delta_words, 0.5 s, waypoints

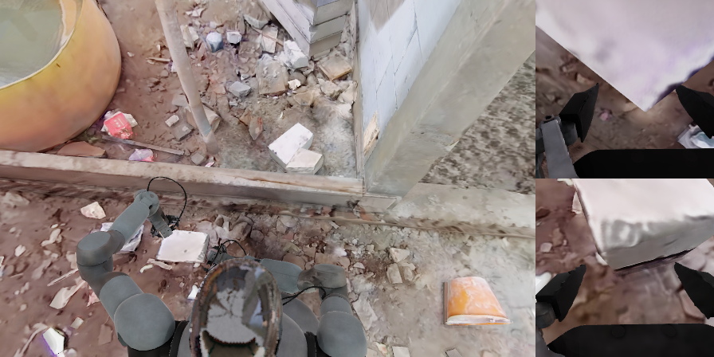R -265 1499 281, -67 68 28, 38 -1 92, 92. L -446 1496 399, 7 99 -11, -82 0 -57, 81. Camera 1574, 1 91 41, 100 -1 0

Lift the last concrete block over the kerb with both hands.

R tipaway 0 close 1 L left 5 up 3 away 4 tipaway 0 close 1
